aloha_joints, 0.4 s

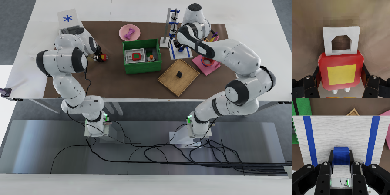R joints 31 -20 -7 -127 -4 109 20, 422 -232 256, 1 0 -100, 12 -99 0, 27. L joints 0 5 -3 -139 -20 145 -79, 502 400 18, 6 -20 -98, 99 12 3, 67. Camera -310 20 1193, 36 -1 -93, 1 -100 1
[0.006, 0.081, -0.051, -2.422, -0.349, 2.538, -1.384, 0.76, 0.536, -0.350, -0.128, -2.219, -0.061, 1.906, 0.342, 0.30]

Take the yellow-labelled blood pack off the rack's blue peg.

[0.006, 0.084, -0.050, -2.436, -0.395, 2.576, -1.379, 0.30, 0.536, -0.350, -0.128, -2.219, -0.061, 1.906, 0.342, 0.00]
